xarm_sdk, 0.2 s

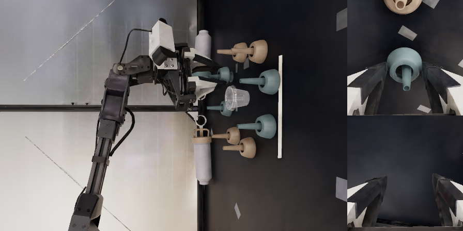R 130 -286 153, 28 39 -88, 81 40 43, 48. L 189 -73 28, 0 -2 -100, -50 87 -2, 36. Camera -311 7 198, 99 2 -14, -14 0 -99
right.set_servo_cartesian([130.0, -286.2, 152.5, 153.6, -12.0, 122.3])
right.set_gripper_position(698)
left.set_servo_cartesian([189.2, -72.8, 28.1, -179.0, -0.3, -149.9])
left.set_gripper_position(528)

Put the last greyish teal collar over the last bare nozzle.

right.set_servo_cartesian([130.0, -286.3, 152.3, 153.7, -12.0, 122.3])
right.set_gripper_position(704)
left.set_servo_cartesian([188.5, -70.5, 18.1, -179.8, -0.1, -150.0])
left.set_gripper_position(373)
